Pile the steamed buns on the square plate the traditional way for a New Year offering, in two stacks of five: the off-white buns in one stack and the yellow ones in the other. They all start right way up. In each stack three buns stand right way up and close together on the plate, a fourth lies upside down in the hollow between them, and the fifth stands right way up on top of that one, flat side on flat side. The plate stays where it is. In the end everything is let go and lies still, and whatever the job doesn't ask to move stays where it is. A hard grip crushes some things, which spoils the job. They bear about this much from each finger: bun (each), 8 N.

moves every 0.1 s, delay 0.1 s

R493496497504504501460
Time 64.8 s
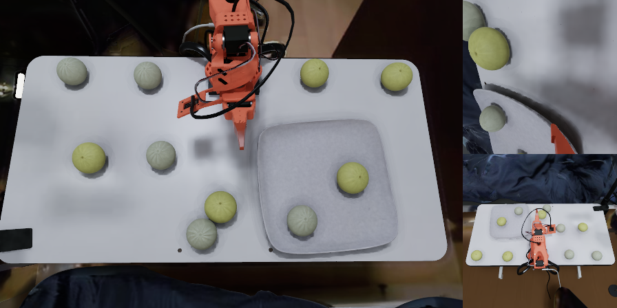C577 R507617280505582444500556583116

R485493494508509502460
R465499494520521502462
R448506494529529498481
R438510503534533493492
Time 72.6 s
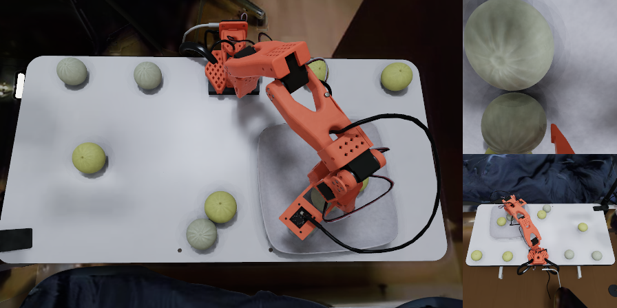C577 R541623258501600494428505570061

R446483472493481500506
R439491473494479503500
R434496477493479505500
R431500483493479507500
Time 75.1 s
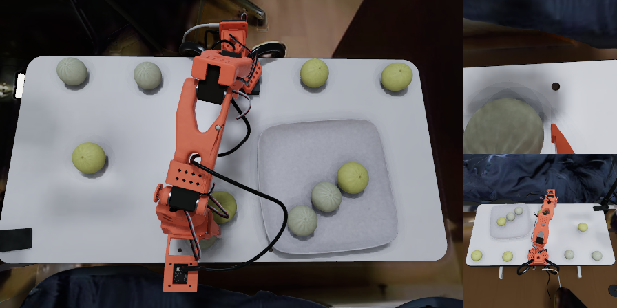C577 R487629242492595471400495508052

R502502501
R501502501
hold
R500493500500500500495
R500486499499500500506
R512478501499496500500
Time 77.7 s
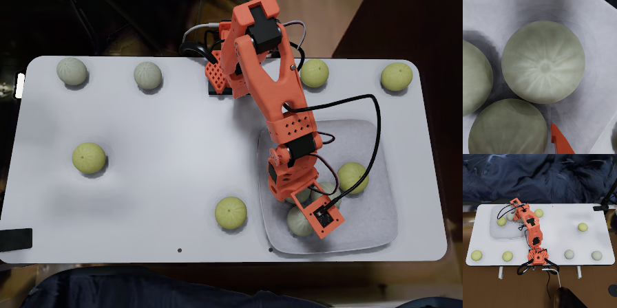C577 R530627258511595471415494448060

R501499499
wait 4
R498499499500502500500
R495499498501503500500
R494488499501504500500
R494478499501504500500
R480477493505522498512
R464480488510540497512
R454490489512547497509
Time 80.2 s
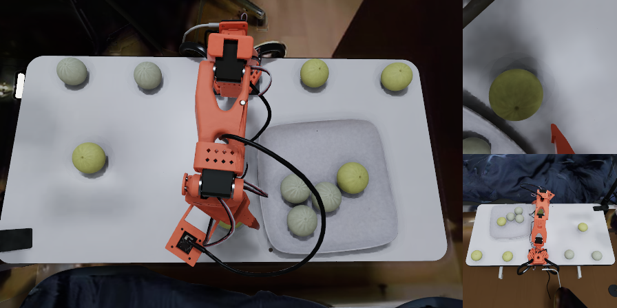C577 R500618254500600497418502557071

hold
hold
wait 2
R500509500
R500518499
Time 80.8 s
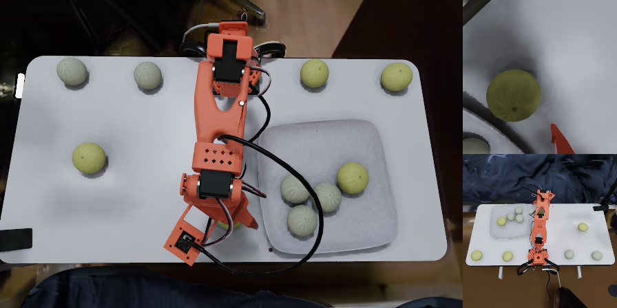C577 R500619254500600498419501558071

R500523499
R500526500
R500520500499500500495
R500513501500500500495
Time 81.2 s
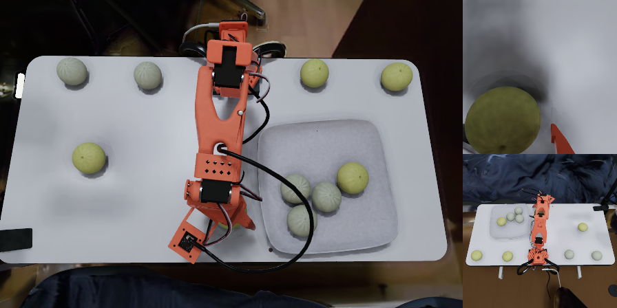C577 R499627254500600498419501558070

R503505498499498500493
R506503496499497500493
R506501498500497500493
R504500499500498500493
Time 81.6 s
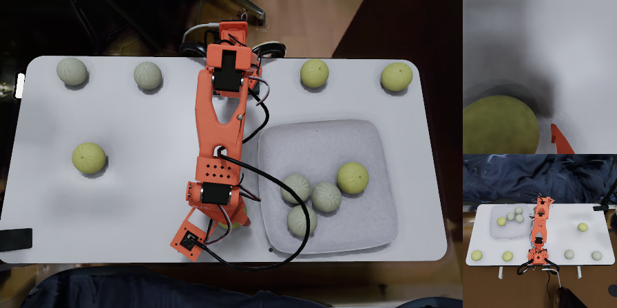C577 R499630254500600499418501558062

R503500499500498500493
R503499499500499500493
R502500499500499500494
R502501500
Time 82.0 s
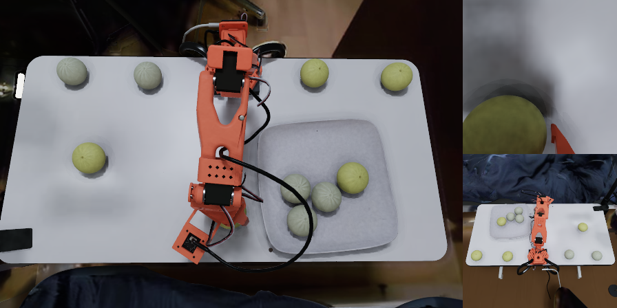C577 R500630253500600497418501557054

R502501501
R501501501
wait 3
R501493499499500500495
R500486498498500500506
R508474498498495500500
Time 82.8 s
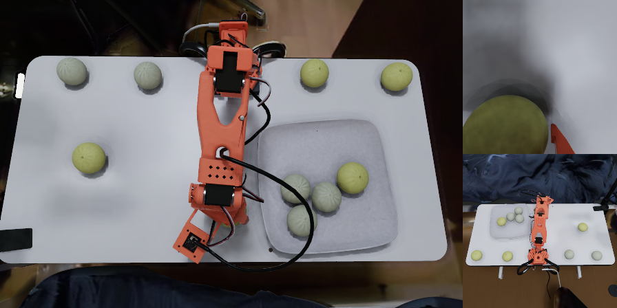C577 R500629254500600500418500557054

R516464497496489500500
R532466499494480500500
R544473504495473500500
R550480511496469500500
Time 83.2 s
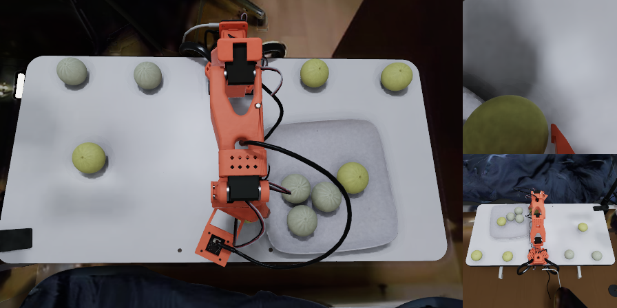C577 R510620256500600502409499541054

R549484515495468500500
R547487522496468499500
R545490527497468500500
R540500527496470499500
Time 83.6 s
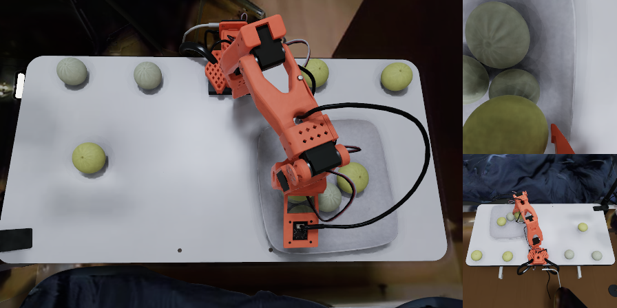C577 R530616263499600500400499497054

R534511525496473498500
R520518513496484498500
R509521503497493498500
R504516497498498499500
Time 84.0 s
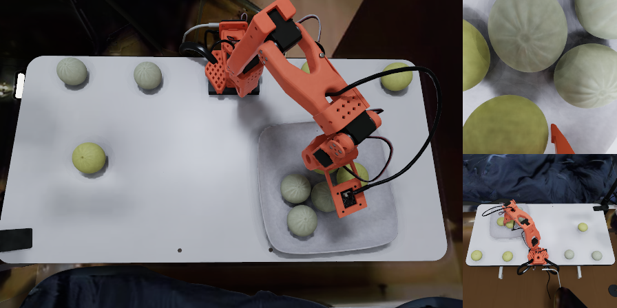C577 R541622272499600498405498468054

R503513497
R503508496498500499500
R503505496498501498500
R502501497498501498514
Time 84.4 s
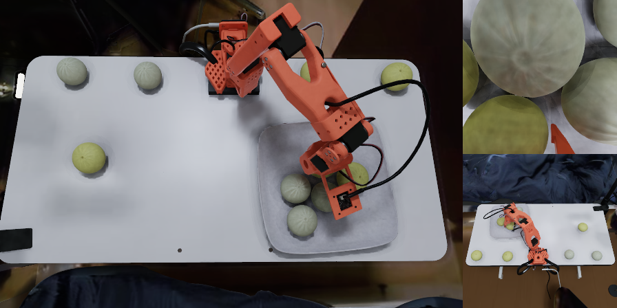C577 R541628271499600498405498468054

R501498498498500499509
R501498498498500499506
R502498498
R502498498
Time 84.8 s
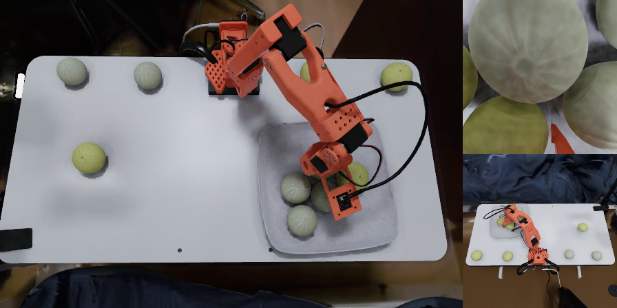C577 R541628271499600497405498468063

R502498498
R501498498
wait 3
R498499500500501500500
R495498499501503501500
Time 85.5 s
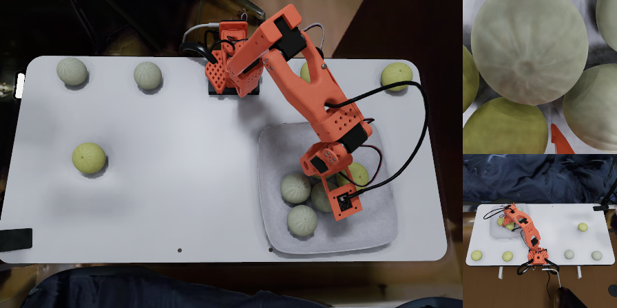C577 R541628271499600497405498468063

R498488501500501500500
R503479502499499499500
R511476523499489500509
R518479545500480500509
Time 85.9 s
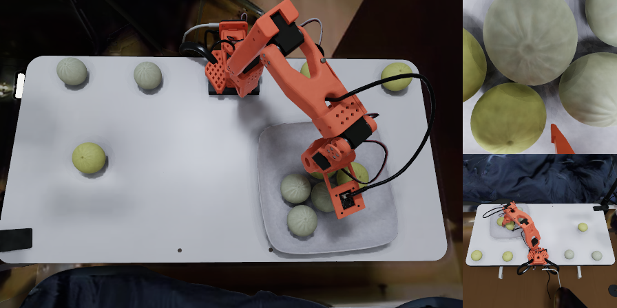C577 R542623273500600497406499465064

R517487561500473500506
R512494566499471499500
R499497565500470500500
R489497563500468501500
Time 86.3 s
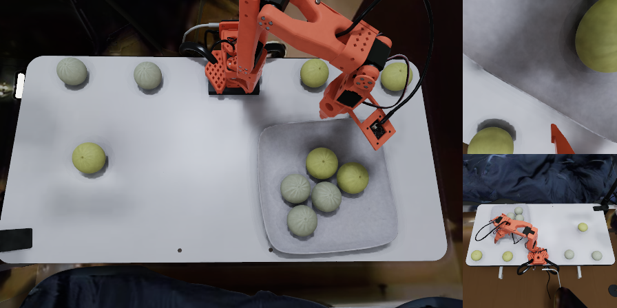C577 R547619297499600497426498433071

R487498543500477501500
R489498526500485500500
R494499512500494500500
R497499504
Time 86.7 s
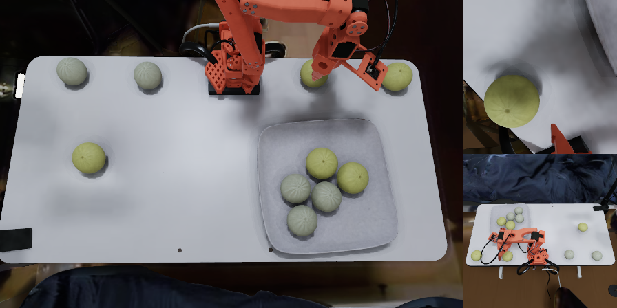C577 R544618313501600497448498414071

hold
hold
hold
hold
hold
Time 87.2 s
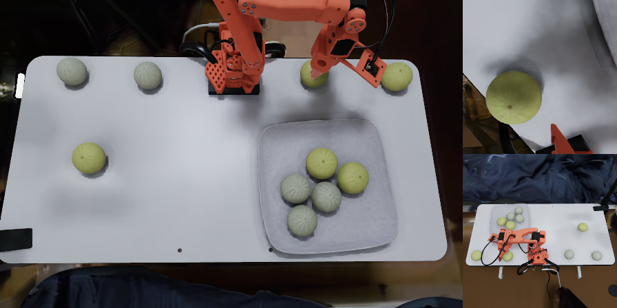C577 R543618314501600497449498414071

hold
R501508500
R502516499
R501522499
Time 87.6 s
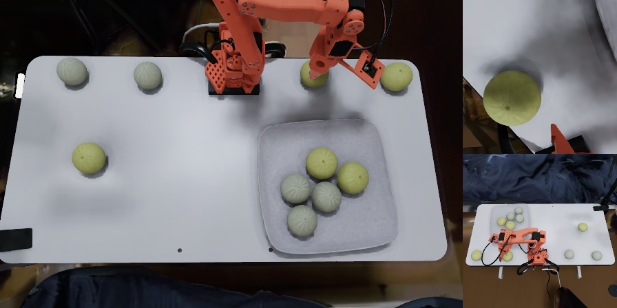C577 R543620314501600497449498414071

R498526500500501501500
R498520500500500501495
R498514500500500502495
R501507501500499501493
